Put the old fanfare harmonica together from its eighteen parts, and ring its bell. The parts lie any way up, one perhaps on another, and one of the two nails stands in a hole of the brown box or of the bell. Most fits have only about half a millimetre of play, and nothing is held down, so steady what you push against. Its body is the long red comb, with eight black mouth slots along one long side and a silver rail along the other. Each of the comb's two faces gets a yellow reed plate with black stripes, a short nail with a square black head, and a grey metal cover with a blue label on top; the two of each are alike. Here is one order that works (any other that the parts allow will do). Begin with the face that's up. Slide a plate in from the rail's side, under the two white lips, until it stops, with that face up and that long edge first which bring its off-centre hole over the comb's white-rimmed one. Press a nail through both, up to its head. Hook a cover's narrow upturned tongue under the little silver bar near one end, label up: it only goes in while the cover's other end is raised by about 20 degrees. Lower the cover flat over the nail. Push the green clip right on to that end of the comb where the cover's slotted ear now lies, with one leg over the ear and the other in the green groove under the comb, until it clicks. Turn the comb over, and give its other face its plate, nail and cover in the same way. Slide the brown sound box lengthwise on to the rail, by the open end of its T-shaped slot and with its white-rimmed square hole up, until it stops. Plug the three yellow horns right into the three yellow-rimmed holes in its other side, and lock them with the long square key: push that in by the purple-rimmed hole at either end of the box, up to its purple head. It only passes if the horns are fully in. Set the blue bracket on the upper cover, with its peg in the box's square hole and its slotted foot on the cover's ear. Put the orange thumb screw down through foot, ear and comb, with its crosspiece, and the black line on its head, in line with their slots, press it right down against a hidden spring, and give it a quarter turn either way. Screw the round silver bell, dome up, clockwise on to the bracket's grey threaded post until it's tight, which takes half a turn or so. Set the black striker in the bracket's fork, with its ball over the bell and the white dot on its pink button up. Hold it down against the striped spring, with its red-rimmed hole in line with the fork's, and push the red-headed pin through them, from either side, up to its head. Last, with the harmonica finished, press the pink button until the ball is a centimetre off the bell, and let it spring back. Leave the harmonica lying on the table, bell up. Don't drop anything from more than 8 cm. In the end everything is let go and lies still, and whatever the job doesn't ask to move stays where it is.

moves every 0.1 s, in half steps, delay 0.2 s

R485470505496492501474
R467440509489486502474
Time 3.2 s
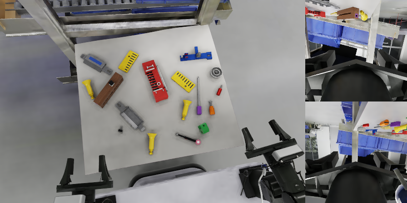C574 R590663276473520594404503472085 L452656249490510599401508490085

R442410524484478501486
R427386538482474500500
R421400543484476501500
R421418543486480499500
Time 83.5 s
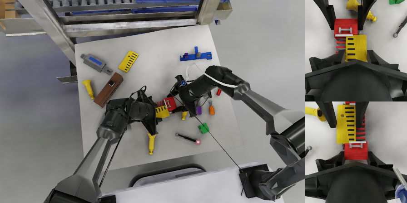C574 R521686299448584483470501595050 L508681288544589512531498405052

L484496535
L481496543505498503500
L479494541507498504500
L479492542510496502500
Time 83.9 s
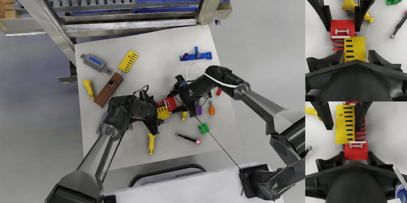C574 R521686299448584483470501595050 L509681288545589508529494405049

L476490546510496502500
L475490550512496501500
L475490550512494501500
L475488550512494501500
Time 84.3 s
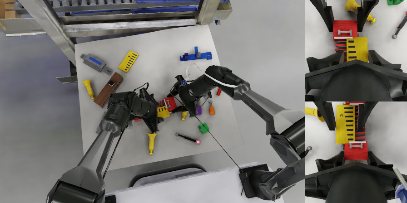C574 R521686299448584483470501595050 L508681290545589508529494404049

L478488546512494501500
L479488541512494501500
L480488535510494500500
L480488535510494500500
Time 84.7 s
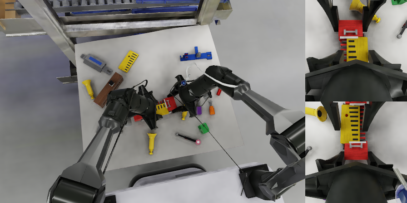C574 R521686299448584483470501595050 L508681292545589508528495404049

L480488535510494500500
L483488533510494500500
L484488527510494502500
L490492518506496501500
L493494513
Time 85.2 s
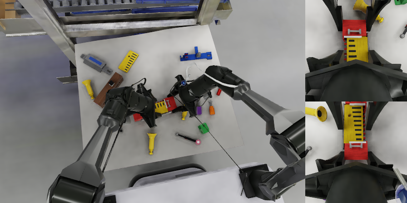C574 R521686299448584483470501595050 L506681295545589510530496405049

L496496507
L497496505
L497496505
L499498506
L499498504
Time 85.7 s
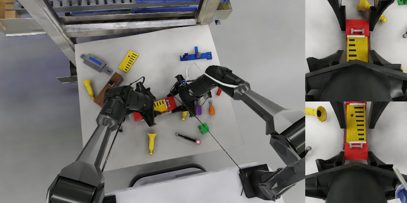C574 R521686299448584483470501596050 L506680295544589511530497405049

L499498504
L499498504
L499498504
hold
L502498500502500500514
L502500498502500500514
L503500495500500500508
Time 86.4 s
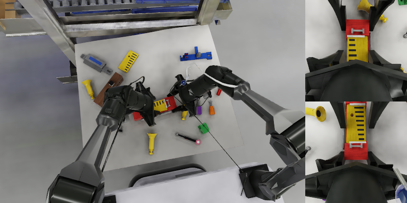C574 R521686299448584484471500596050 L505680296544589513531498405055

L506500489
L507502487
L507502487
L507502487
L507502487
L504502489
L503502488
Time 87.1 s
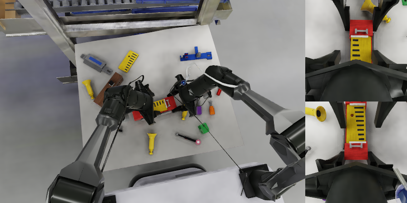C574 R521686299448584484470500595050 L505680297544589514532500405063

L502504490
L504502493
L503502495
L503500495
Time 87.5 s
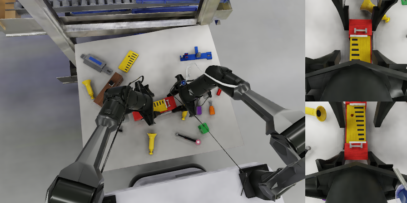C574 R521686299448584484470500595050 L505680297543589514532499405063

L503500497
hold
hold
L495480497
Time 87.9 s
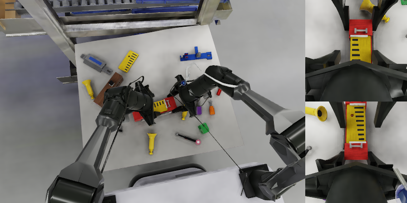C574 R521686299448584483470501595050 L505680297544589514532499405063

L488460497
L465442509501494494500
L446430525504488491500
L424442541507482487500
L421454546507480485500
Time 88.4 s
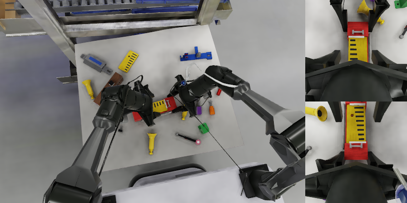C574 R521686299448584483470501595050 L502673296545588514533498406063

L429468544508482483500
L429472546508480483500
L427476546510480482500
L429478544510480484500
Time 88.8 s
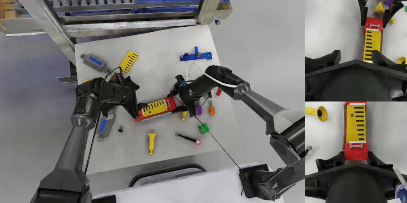C574 R521686299448584483470501595050 L490668303550584522544497410063

L425484543512480484500
L423488545512478484500
L425490543512478484500
L430496540511480486500
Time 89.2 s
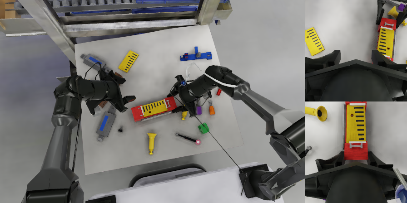C574 R521686299448584483470501595050 L478665308553578532553498416063

L437500536511482488500
L444504533511484488500
L453506527508486490500
L465506521506488491500
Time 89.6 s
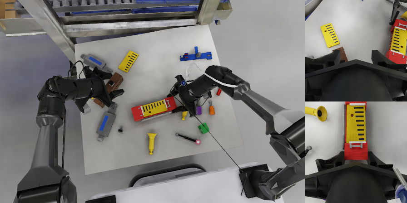C574 R521686299448584483470501595050 L468664313554573541561499421063

L478512518504490493500
L486516516503494495500
L491520514501494494500
L491520512501496496500
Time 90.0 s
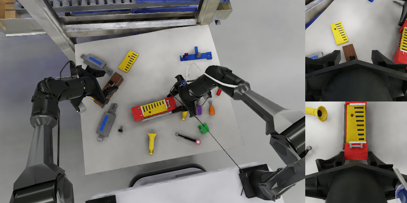C574 R521686299448584483470501595050 L464666315554571545565500424063

L491518512501494496500
L491518512503496497500
L492514510503496495500
L494510509501496494500
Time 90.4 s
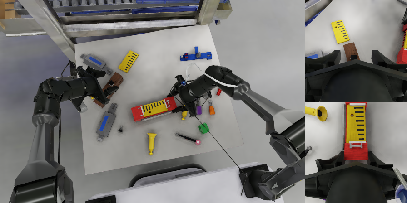C574 R521686299448584483470501595050 L463669316553571546566499424063

L494504507
L494502507
L492500507
L494500507
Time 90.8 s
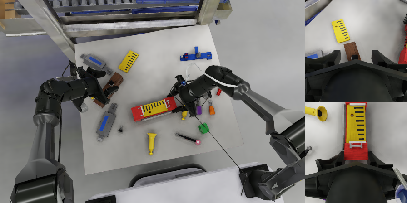C574 R521686299448584483470501595050 L463670316554571546565500424063

L495500505
L497498503
hold
hold
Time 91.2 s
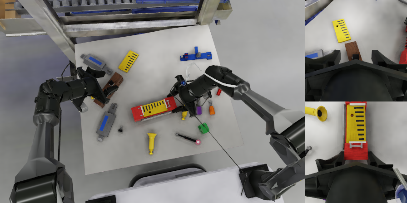C574 R521686299448584483470501595050 L463670317554570547567498426063

hold
hold
L506506501502502502466
L510512502500502502466
L510510502500502502479
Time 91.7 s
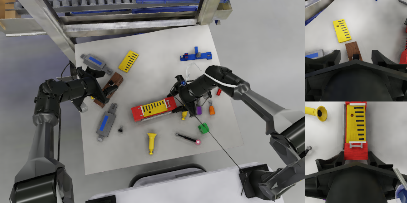C574 R521686299448584483470501595050 L463670317554570547567498426050

L510514502
L512516501
L514516501
L513518499
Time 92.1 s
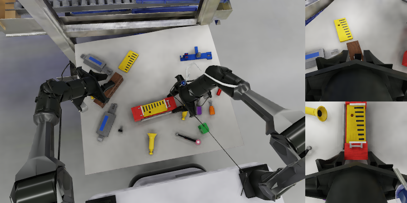C574 R521686299448584483470501595050 L462672318553570548567499426029

L511520498
L509522498496500499500
L509516496
L509510496
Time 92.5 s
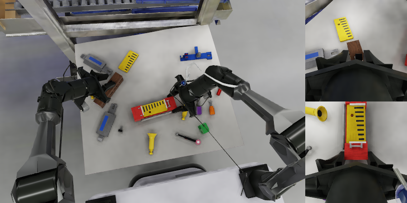C574 R521686299448584483470501595050 L462674319553570548568499426029

L511506494
L511506494
L511506494
L511504494
L509504494
L505502497
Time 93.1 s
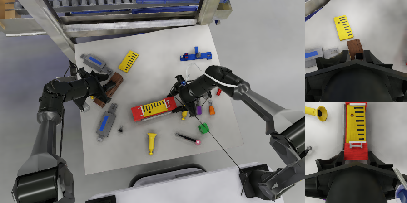C574 R521686299448584483470501595050 L463675319553570547568498426029

hold
hold
hold
L500498500500502500471
L500498498500502500471
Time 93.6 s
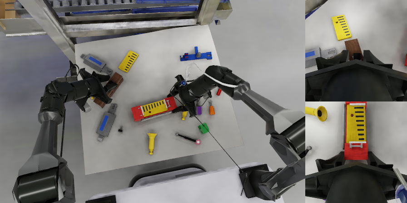C574 R521686299448584483470501595050 L463676318554570547568498426029

L500498500500502500485
L500500500500502500487
L500500500500502500487
L500500500502500500487
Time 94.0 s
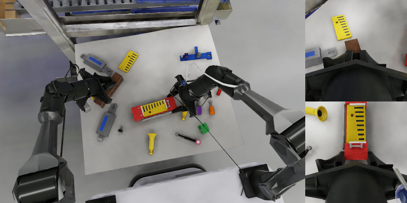C574 R521686299448584483470501595050 L463676318554570547567497426014

hold
hold
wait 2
L500492500
L500484500
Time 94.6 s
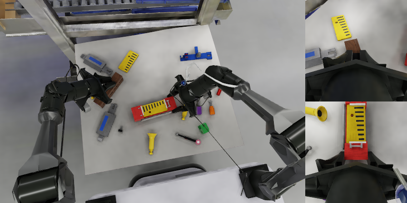C574 R521686299448584483470501595050 L464676318554570547567498426014

L500470498
L500456498
L525450487502508502490
L548452477501516504490
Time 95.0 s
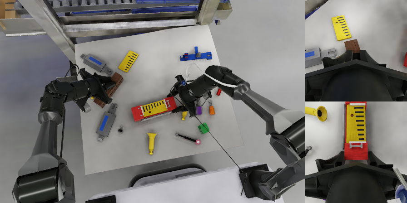C574 R521686299448584483470501595050 L464674318554570547568497427014

L571466466501522504490
L578480459499524504490
L579490456499524504490
L552498466499516504490
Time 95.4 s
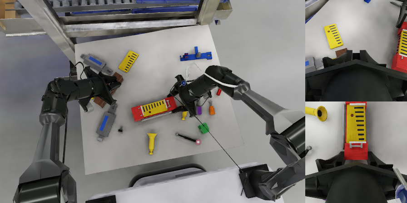C574 R521686299448584483470501595050 L473668314557570542560498420014

L551504464499516504490
L556506457499518506490
L568508449501522506490
L549506463501516504490
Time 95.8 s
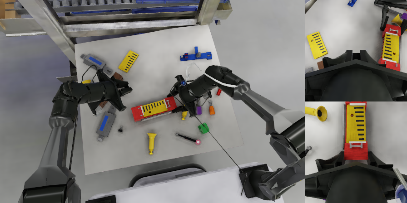C574 R521686299448584483470501595050 L483668308561571535552498415014

L542508464501516504490
L539510463501516504490
L541512462501516504490
L540512466501514504490
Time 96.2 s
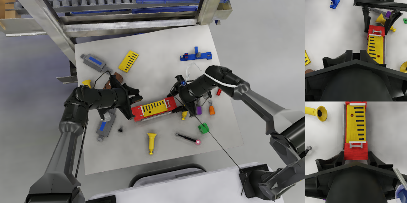C574 R521686299448584483470501595050 L492668301563572528543498410014

L525510477501510504490
L518508481501508504490
L516508483501506504490
L514510483501506504490
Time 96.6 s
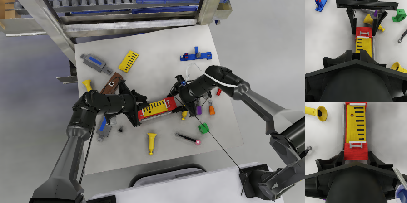C574 R521686299448584483470501595050 L498669296564573524536499407014

L514510484501506504490
L511510486502506502490
L509510488502506502490
L509510488
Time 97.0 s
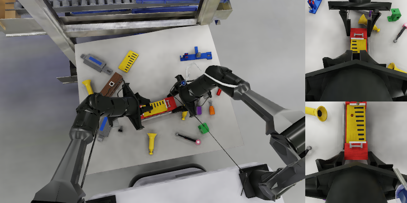C574 R521686299448584483470501595050 L500670293565573522533499406014

L508508490500504502490
L507506495
L504504499
L502504498
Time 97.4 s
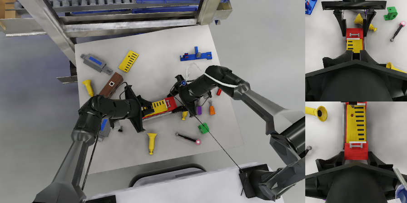C574 R521686299448584483470501595050 L501670291565573521530500405014

L500504500
L500506500
L500504500
L500504500
L500504500
L500504500
L498504502
L498504502
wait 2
L500510500
L500516498498498500490
L503520497
L505520497496498499490
L504514499
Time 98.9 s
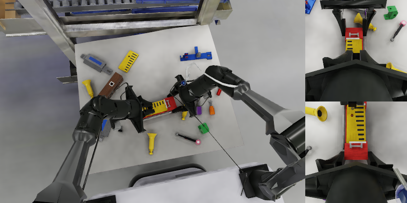C574 R521686299448584483470501595050 L501672291564574521531500405014

L502510498
L501510496502502498490
L501508496
L500504498
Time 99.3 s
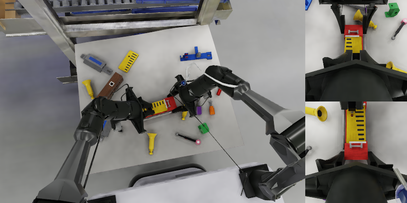C574 R521686299448584483470501595050 L502674291564574520531499405014

hold
hold
hold
L500502500
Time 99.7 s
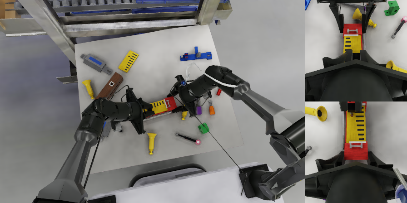C574 R521686299448584483470501595050 L502675291564574521530500405014

L498504502498498498490
L498506502
L496508501
L498510500
L498510500
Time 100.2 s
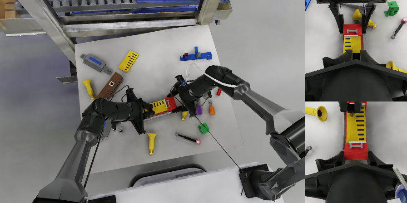C574 R521686299448584483470501595050 L502675291565574520530500405014

L498508500
L500506500
L498506498
L498504500
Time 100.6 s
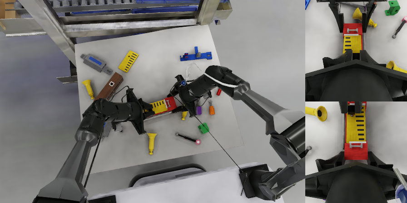C574 R521686299448584483470501595050 L502676291564574521531500405014

hold
hold
hold
hold
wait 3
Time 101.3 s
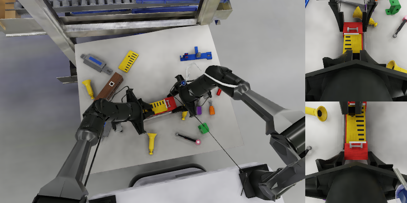C574 R521686299448584483470501595050 L502677291564574521531500405014

L500504498
L500510498
L500510498
L500506500
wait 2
L500504500
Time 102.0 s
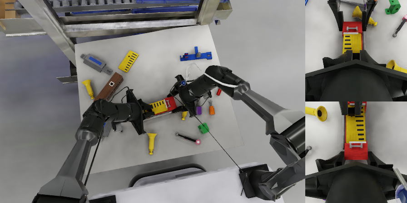C574 R521686299448584483470501595050 L502678291565573521531500405014

hold
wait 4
L500500500500500500514
L500498500500500500514
L500498500500500500511
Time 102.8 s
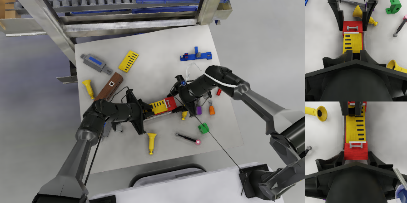C574 R521686299448584483470501595050 L502678291565573521531499405016

hold
hold
hold
hold
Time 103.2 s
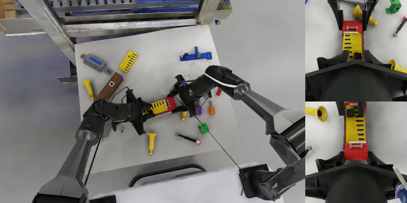C574 R521686299448584483470501595050 L502678290565573521531499405027

L500494498
L500492498500500502500
L500492498
L500492500
L500492500
L502490500
L502490500
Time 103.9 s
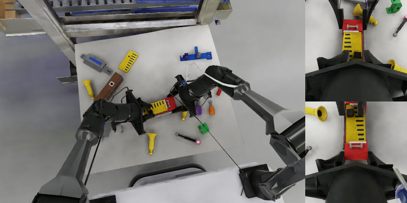C574 R521686299448584483470501595050 L501678290564574520532498405027

L502492500
L502492500
L502496500
hold
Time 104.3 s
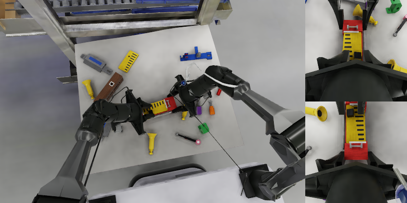C574 R521686299448584483470501595050 L501677290564574521532499405027

hold
L500500498500500500473
L500500500500500500473
L500500500500500500487
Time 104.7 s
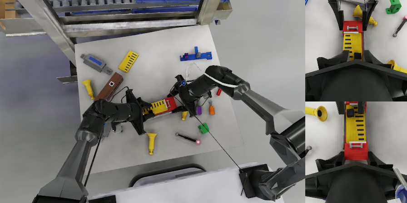C574 R521686299448584483470501595050 L501677290564574521532499405014

L500500500500500500487
L500500500500500500487
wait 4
L498508502
L496514501498498500490
L493518503
L491520502496496499490
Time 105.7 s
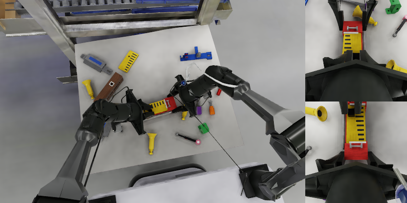C574 R521686299448584483470501595050 L501677290564574521531500405014

L494522501
L496524499
L498520500498498500490
L500514500
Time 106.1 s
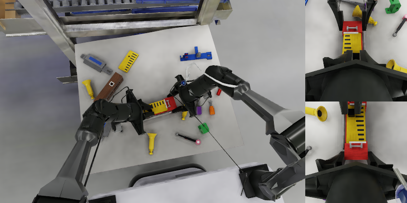C574 R521686299448584483470501595050 L501677290564574521531500405014

L498514500
L498516502
L498516502
L498516502
L498516502
L498516502
L498514502
L498512502
L498510500
